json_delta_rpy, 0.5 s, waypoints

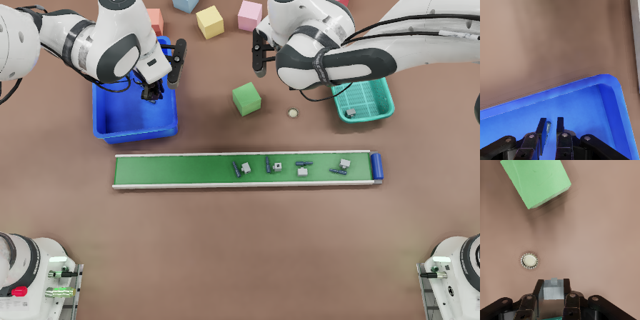R 479 -133 100, 1 -15 -99, 100 -1 2, 23. L 448 239 98, -1 -1 -100, -99 16 1, 13. Camera -86 0 1038, 34 2 -94, 0 -100 -2

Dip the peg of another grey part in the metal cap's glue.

{"right": {"position": {"x": -17.5, "y": 128.3, "z": -2.3}, "rotation": {"roll": -1.1, "pitch": 1.0, "yaw": 42.1}, "grip": 0.00}, "left": {"position": {"x": 64.4, "y": 85.3, "z": 5.2}, "rotation": {"roll": 0.4, "pitch": -0.4, "yaw": -52.0}}}
